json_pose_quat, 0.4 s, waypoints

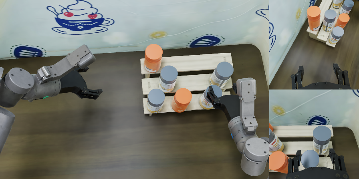R 463 -235 199, 87 5 -49, 5 -100 -1, 66. L 489 143 271, 31 -59 -74, -89 -46 0, 72. Camera 134 50 1177, 33 -2 -94, -7 -100 0
{"right": {"position": [0.463, -0.235, 0.199], "rotation": [0.017, -0.864, -0.021, -0.503], "gripper": 0.066}, "left": {"position": [0.489, 0.143, 0.271], "rotation": [0.185, 0.798, -0.483, 0.309], "gripper": 0.072}}

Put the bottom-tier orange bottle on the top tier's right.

{"right": {"position": [0.411, -0.135, 0.161], "rotation": [0.045, -0.862, -0.076, -0.499]}}
